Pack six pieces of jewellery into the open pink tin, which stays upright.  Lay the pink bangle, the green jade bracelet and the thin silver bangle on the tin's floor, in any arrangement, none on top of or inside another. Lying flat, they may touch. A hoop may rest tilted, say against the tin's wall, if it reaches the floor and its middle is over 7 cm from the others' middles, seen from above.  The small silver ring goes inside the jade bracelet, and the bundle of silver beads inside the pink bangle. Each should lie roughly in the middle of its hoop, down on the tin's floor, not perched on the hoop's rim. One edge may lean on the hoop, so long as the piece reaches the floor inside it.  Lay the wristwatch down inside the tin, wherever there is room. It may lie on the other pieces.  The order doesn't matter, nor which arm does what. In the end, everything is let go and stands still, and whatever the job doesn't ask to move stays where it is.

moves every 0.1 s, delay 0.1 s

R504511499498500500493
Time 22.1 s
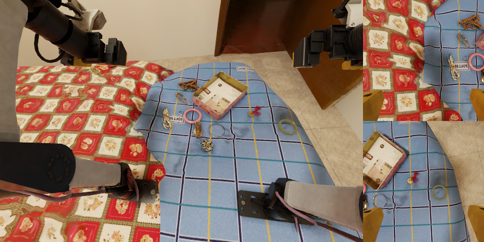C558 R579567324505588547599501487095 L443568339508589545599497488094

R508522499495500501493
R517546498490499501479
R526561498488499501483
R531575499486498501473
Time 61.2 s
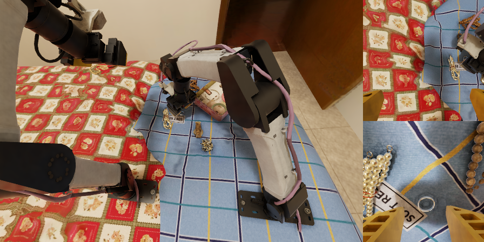C558 R491636346490599504573505568046 L443568339508589545599497488094

R500508499
R501508499
R502508500
R502508500
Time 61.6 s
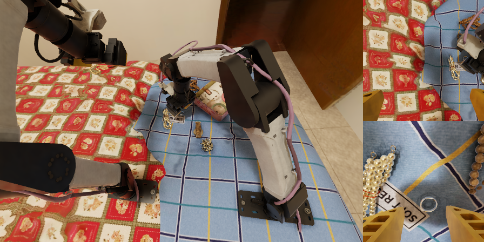C558 R490636345489599503573506568046 L443568339508589545599497488094

R504513500
R505517500
R507521499
R508523499
R508523500
R506522501
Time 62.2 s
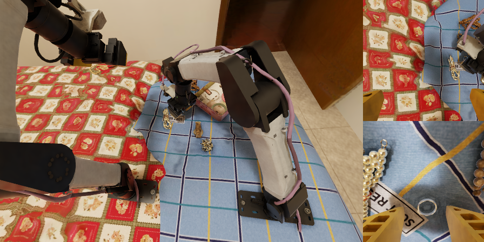C558 R491639345489599502573507568046 L443568339508589545599497488094

R505515501499499499493
R504512500499499498493
R505512500499499498460
R506512500499499498460
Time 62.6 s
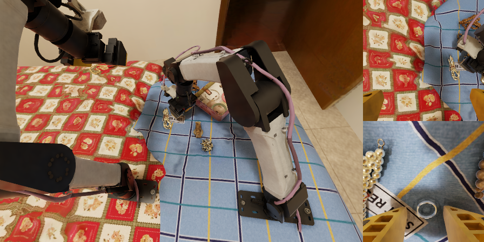C558 R491640345486599502573509567031 L443568339508589545599497488094

R507513500499499497479
R507513500499499497480
R507513500499499497480
R507513500499499497480
R505494502499499497490
R504474504499499497490
R510450505499499497490
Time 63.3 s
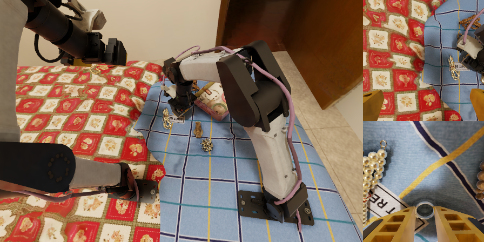C558 R491640345486599502573509568021 L443568339508589545599497488094

R515428506
R540431503501499497490
R564437500501499496490
R581450498502498496490
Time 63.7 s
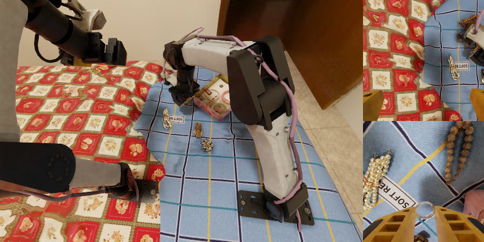C558 R493628349488599502573507568021 L443568339508589545599497488094

R586463499503497496490
R572484497502496496490
R556498498502494497490
R535504499502494498490
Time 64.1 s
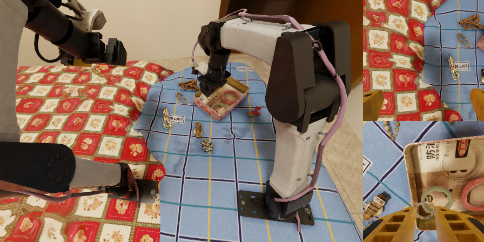C558 R523618350493600503576503565021 L443568339508589545599497488094

R520503501504494500490
R507493504506495501490
R501487505506496502490
R499482506506497502490
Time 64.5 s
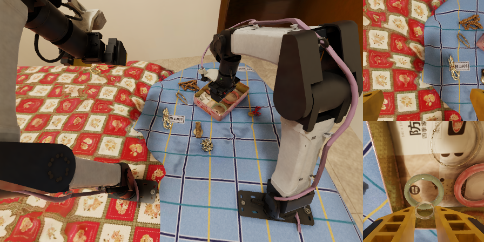C558 R531624349495600500573503568021 L443568339508589545599497488094

R500481504505498502490
R500481503505499501490
R500482502504500501490
R500482502504500501490
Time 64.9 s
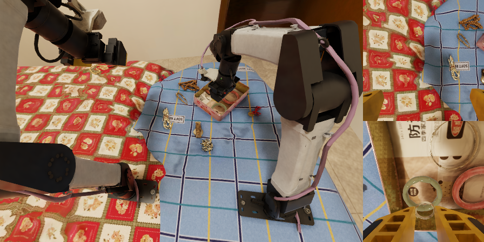C558 R531624350495600502572503569021 L443568339508589545599497488094

R499482502504500501490
R499482502504500502490
R499482502504500502490
R499482502504500502490
R499482502504500502490
R499482502504500502490
R499483501503500501490
R499488501
R499495501
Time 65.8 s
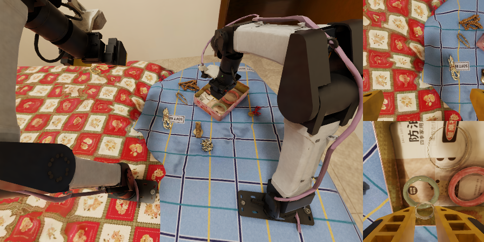C558 R531621350494600505572501569021 L443568339508589545599497488094

R499498501
R499498500
R499498500
R499498500
R499498500
R499498500
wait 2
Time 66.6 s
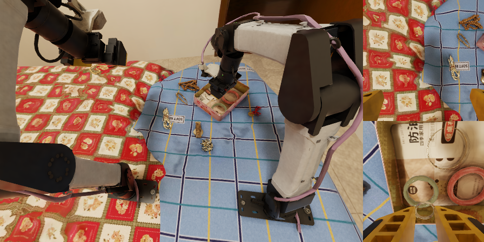C558 R530620351494600506572500569021 L443568339508589545599497488094

hold
hold
hold
R501510495
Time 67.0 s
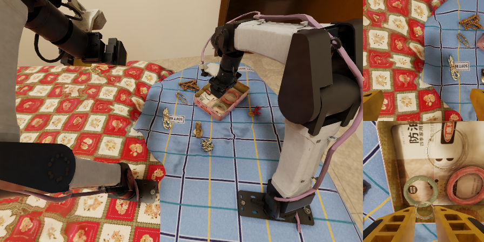C558 R530620351494600506572500569021 L443568339508589545599497488094

R503518489500499501490
R504533486
R502541488
R500535497503499501490
R499528502504499501490
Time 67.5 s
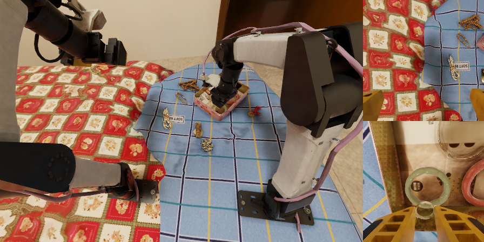C558 R532629345495600501572503569021 L443568339508589545599497488094

R498521505504499501490
R498520504503499501490
R499521501
R500523497
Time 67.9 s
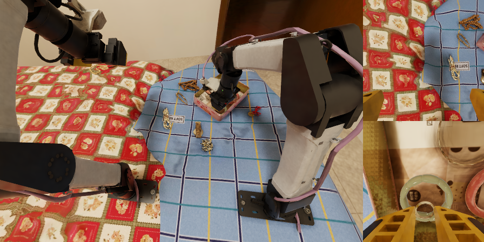C558 R532633346493600506572501569021 L443568339508589545599497488094

R500520496
R500518496
R500512497498499500514
R500509496498499499507
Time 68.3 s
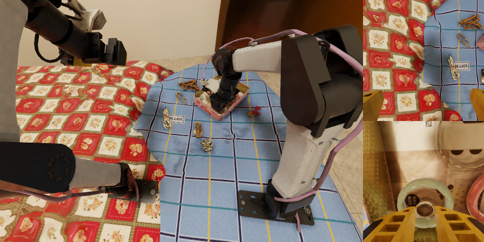C558 R531635347493599508572500569021 L443568339508589545599497488094

R501509496497499499505
R501509495497500499500
R501509496
R500509496
